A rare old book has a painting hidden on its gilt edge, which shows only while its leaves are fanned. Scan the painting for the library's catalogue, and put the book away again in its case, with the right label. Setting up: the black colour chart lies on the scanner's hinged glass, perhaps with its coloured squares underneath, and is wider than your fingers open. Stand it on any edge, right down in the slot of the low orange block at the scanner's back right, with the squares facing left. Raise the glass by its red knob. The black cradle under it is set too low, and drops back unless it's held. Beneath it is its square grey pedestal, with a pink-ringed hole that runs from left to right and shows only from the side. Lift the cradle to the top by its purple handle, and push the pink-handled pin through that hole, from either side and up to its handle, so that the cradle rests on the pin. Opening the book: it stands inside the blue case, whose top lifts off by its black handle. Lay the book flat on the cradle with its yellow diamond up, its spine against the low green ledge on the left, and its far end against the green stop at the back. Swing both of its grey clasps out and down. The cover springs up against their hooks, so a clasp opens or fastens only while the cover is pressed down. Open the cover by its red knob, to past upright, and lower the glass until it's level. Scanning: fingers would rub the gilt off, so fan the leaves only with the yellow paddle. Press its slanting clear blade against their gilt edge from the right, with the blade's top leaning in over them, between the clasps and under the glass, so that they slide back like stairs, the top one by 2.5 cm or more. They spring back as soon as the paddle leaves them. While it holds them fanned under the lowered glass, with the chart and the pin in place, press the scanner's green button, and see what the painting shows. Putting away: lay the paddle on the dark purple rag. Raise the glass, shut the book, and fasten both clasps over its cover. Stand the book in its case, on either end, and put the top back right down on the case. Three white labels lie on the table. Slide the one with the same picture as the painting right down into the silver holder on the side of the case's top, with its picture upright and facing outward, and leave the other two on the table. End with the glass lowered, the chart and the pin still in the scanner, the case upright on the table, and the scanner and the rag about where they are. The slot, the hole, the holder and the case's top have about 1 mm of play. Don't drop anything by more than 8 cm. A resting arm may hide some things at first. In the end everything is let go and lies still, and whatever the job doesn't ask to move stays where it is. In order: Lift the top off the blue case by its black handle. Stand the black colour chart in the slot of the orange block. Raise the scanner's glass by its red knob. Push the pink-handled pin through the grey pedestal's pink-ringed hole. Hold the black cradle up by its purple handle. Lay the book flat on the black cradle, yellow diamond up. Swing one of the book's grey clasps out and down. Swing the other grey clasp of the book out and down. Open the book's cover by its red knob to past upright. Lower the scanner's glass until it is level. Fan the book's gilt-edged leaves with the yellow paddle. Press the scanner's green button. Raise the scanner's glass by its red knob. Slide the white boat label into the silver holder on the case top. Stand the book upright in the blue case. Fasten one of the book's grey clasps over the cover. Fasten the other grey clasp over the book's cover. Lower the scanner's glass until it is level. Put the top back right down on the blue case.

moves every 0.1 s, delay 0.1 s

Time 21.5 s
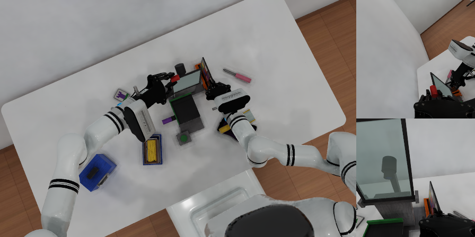C583 R533751313468558575592502538004e611691248 L502699303565543563529562428019e444639203

R496507500502500499498e492498506
R497503501e494497510
R499499502
R501498502
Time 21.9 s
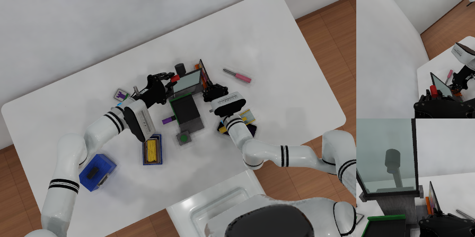C583 R532753313468556576592500538004e609691249 L502699303565543563529562428019e444639203

R501500502
R501500501
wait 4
R500500502
R500502503501499501498
R500503502
R502504500e500496508
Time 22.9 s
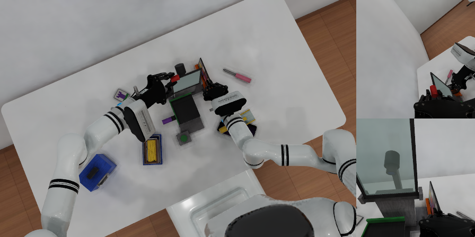C583 R532753314467555577592501539004e609690250 L502699303565543563529562428019e444639203

R501503500e499496509
R500501503
R500504501
R501507500
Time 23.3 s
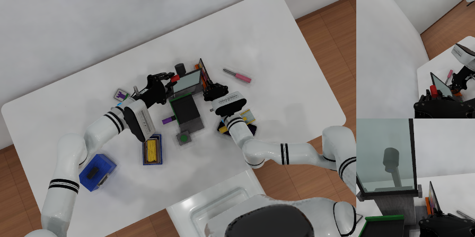C583 R532754314467555577592501539004e608690251 L502699303565543563529562428019e444639203

R500500500
R500500500500500500498
hold
hold
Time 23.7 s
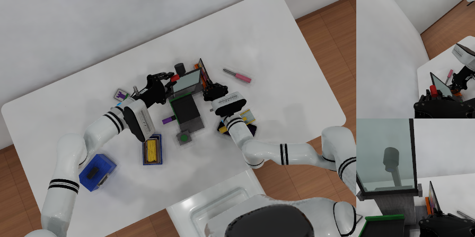C583 R532754314467554577592501539004e608690251 L501699303565543563529562428019e444639203

hold
hold
R500498499
R500494500
R500495501
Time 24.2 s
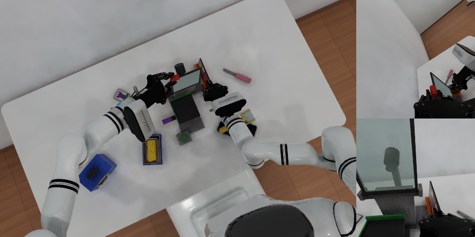C583 R532753313467555577592500539004e608690251 L501699303565543563529562428019e444639203

R500497501
hold
hold
hold
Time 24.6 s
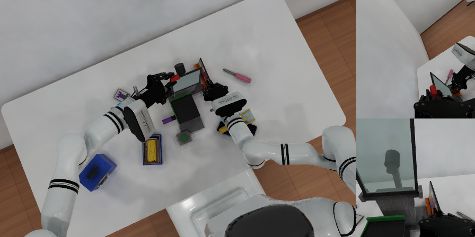C583 R532753314467555577592501539004e609690251 L502699303565543563529562428019e444639203

hold
R500499501499500499498
R500499502498500499498
R500498502497500499498
R501499501497499499498
R500499502497499499498e500492513
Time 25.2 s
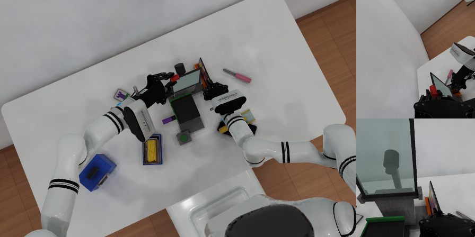C583 R532753314467557575592501539004e609688253 L502699303565543563529562428019e444639203

R500500502496499498497e499492515
R499499502
hold
R500502500
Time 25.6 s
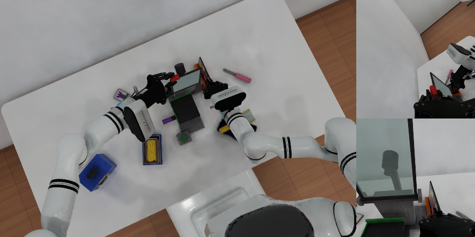C583 R532753314468560573592500540004e609687256 L502699303565543563529562428019e444639203

R500504500
R499504500
R500504499
R500500500500500500498
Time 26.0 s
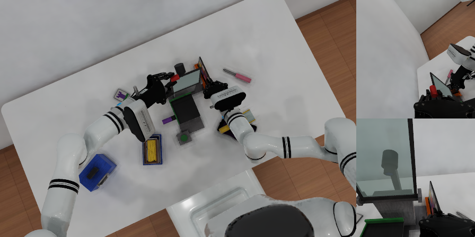C583 R532753315467560573592500540004e609687256 L502699303565543563529562428019e444639203

hold
hold
hold
hold
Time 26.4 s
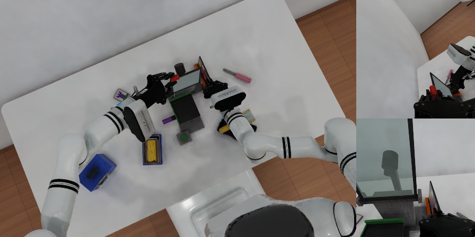C583 R532753315467559574592500540004e609687256 L502699303565543563529562428019e444639203

hold
hold
hold
hold
